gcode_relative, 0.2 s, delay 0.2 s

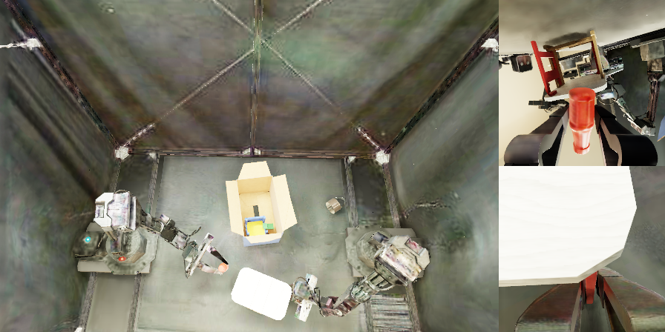R -147 -121 33, 27 77 -58, 94 -35 -2, 4. L -79 102 115, -48 -86 -16, 83 -51 22, 27. Camera -234 23 1239, 44 -1 -90, 2 -100 1

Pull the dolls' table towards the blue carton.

T1 G91 G1 X0.0 Y0.0 Z0.0 A0.0 B0.0 C0.0 S0.0
T2 G91 G1 X0.4 Y-6.7 Z-11.8 A1.2 B2.5 C-0.5 S0.0
